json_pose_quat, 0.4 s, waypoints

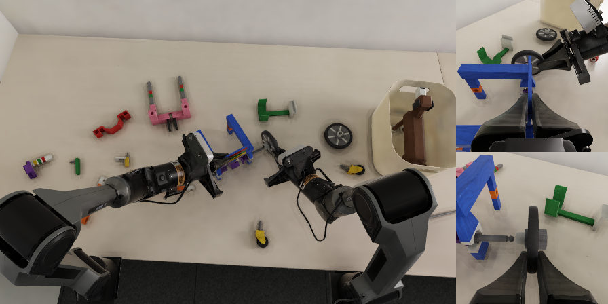R 331 -119 49, 73 48 -48, 55 -84 -1, 10. L 278 22 125, 47 -72 -50, -84 -54 -1, 4. Camera -3 0 878, 37 2 -93, 6 -100 0
{"right": {"position": [0.331, -0.119, 0.049], "rotation": [0.149, -0.825, -0.245, -0.487], "gripper": 0.010}, "left": {"position": [0.278, 0.022, 0.125], "rotation": [0.234, 0.761, -0.416, 0.440], "gripper": 0.004}}

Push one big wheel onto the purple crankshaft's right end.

{"right": {"position": [0.326, -0.112, 0.049], "rotation": [0.156, -0.824, -0.241, -0.489], "gripper": 0.000}, "left": {"rotation": [0.234, 0.761, -0.415, 0.441], "gripper": 0.000}}
